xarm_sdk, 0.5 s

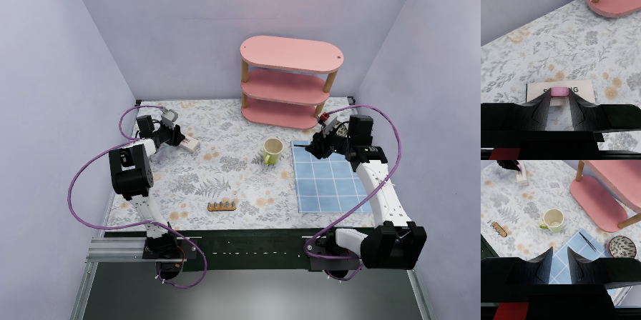R 318 -218 221, 61 62 -49, 71 -71 -2, 31. L 494 316 61, 73 -52 -45, -57 -82 2, 36. Camera -177 29 949, 51 1 -86, 0 -100 -1
right.set_servo_cartesian([317.6, -217.7, 221.1, -177.8, -60.9, 43.1])
right.set_gripper_position(285)
left.set_servo_cartesian([493.6, 316.0, 60.7, 177.6, -63.2, -32.9])
left.set_gripper_position(337)

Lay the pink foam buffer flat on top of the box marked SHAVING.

right.set_servo_cartesian([317.5, -217.6, 221.0, -177.6, -60.9, 43.0])
right.set_gripper_position(277)
left.set_servo_cartesian([492.9, 316.3, 56.7, 178.0, -63.2, -33.3])
left.set_gripper_position(242)
